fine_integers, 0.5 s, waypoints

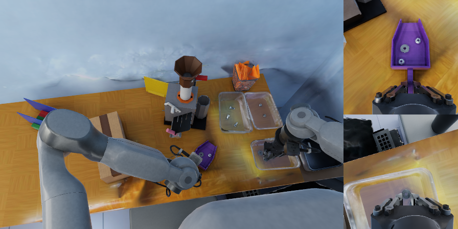R 320 -401 27, -9 2 -100, 26 96 -1, 20. L 310 -83 12, 25 -24 -94, -70 -71 0, 12. Camera 103 34 990, 44 -6 -90, -13 -99 0
31980,-40053,2729,-4053,-30176,-115,1952,30957,-8340,1215,27475,-11287,4895,1193

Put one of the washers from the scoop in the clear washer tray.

31976,-40031,2857,-4049,-30207,-136,3177,30936,-8341,1230,27478,-11284,4889,0
